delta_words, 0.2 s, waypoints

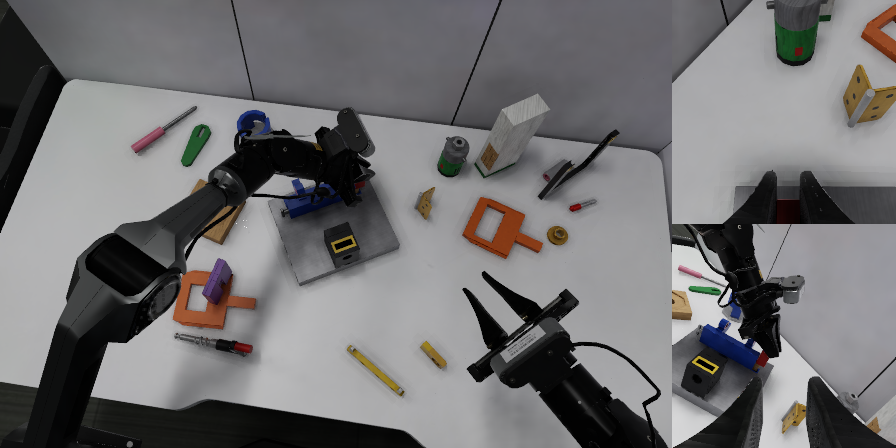R 176 605 164, -52 20 83, 73 -40 55, 22. L 50 779 423, 66 71 26, 37 0 -93, 11. Camera 870, 0 92 38, 100 0 0

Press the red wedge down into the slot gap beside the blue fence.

R right 0 tipaway 0 open 1 L right 1 down 15 tipaway 0 close 11
